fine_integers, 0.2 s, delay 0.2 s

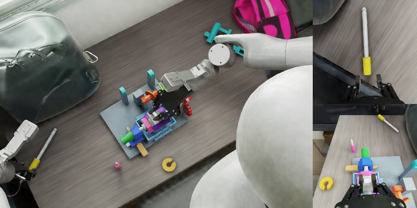R 342 25 130, -5 87 -50, 100 6 0, 17. L 412 433 59, 14 -18 -97, -83 -55 -2, 33. Camera 52 198 1220, 27 -16 -95, -51 -86 0
34248,2513,12979,-15290,-16192,-8884,1682,41244,43279,5878,26697,-14413,3224,3337

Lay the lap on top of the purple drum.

34290,2499,12523,-15115,-15980,-9021,0,41227,43277,5862,26696,-14401,3228,3371
